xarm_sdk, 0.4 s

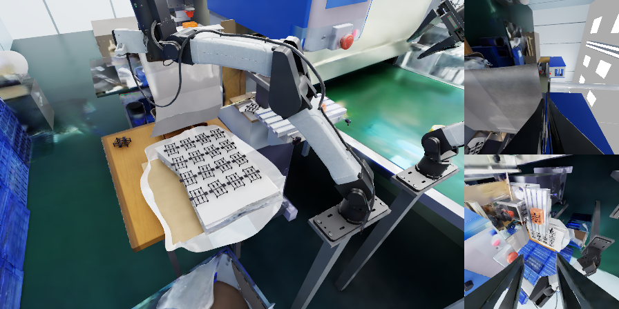R 169 -116 488, 53 31 -79, -83 1 -56, 49. L 586 453 485, 99 -12 -12, 12 -2 99, 6. Camera -176 594 690, 66 -34 -67, -46 -89 0
right.set_servo_cartesian([168.8, -116.0, 487.6, -144.8, 15.1, -80.4])
right.set_gripper_position(426)
left.set_servo_cartesian([586.0, 453.0, 485.3, 96.9, -0.2, 82.8])
left.set_gripper_position(54)

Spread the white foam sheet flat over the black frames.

right.set_servo_cartesian([168.8, -115.9, 487.6, -144.9, 15.1, -80.4])
right.set_gripper_position(428)
left.set_servo_cartesian([588.4, 455.5, 491.8, 95.1, -1.3, 83.8])
left.set_gripper_position(0)
